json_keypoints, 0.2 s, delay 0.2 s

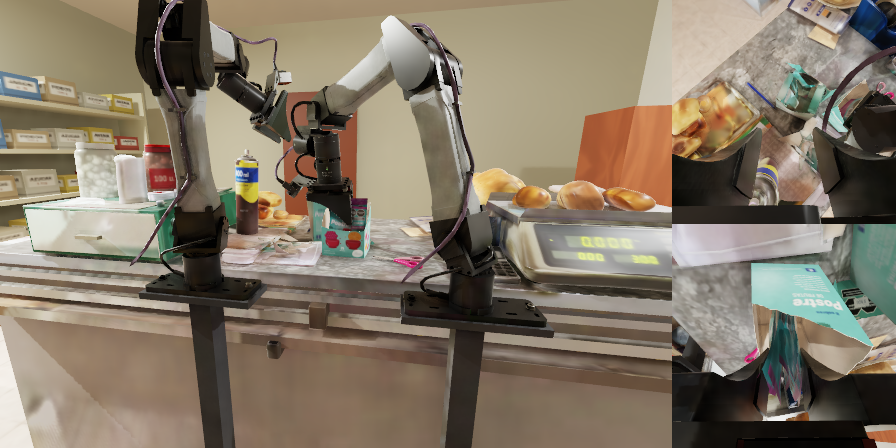R 250 3 94, 16 -4 -99, 99 3 16, 32. L 351 196 290, 60 -61 -52, -70 -71 2, 60. Camera -476 -106 243, 96 18 -22, 18 -98 0
{"right": {"points": [231.2, 7.6, 212.4, 224.9, 2.1, 89.9, 276.0, 3.9, 98.1]}, "left": {"points": [278.6, 268.9, 351.7, 322.8, 167.6, 290.2, 379.1, 224.6, 289.0]}}

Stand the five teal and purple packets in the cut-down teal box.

{"right": {"points": [231.0, 6.9, 209.5, 214.0, 0.3, 86.1, 281.8, 2.1, 95.7]}, "left": {"points": [278.7, 269.0, 351.7, 322.9, 167.7, 290.2, 379.0, 224.4, 288.9]}}
